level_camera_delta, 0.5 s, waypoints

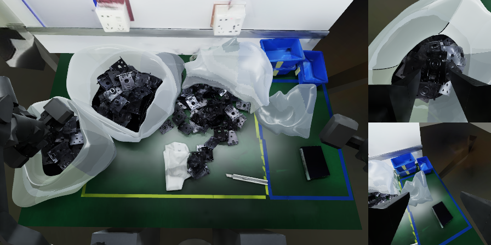R 390 460 156, 31 64 70, 91 1 -42, 86. L -367 585 184, -9 97 21, 65 -10 75, 47. Camera 761, 0 94 35, 100 0 0

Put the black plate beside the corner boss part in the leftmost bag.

R500500500500500500500 L502462496504500502500
